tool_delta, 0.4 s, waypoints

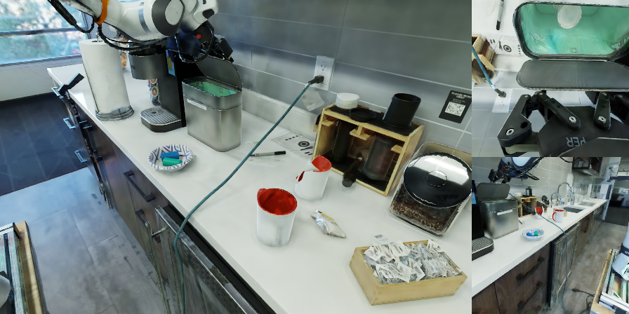R -43 214 958, 47 76 45, -70 0 72, 77. Camera 512, 0 54 84, 100 -1 0

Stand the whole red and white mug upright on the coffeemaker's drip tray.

R581496488502513502499
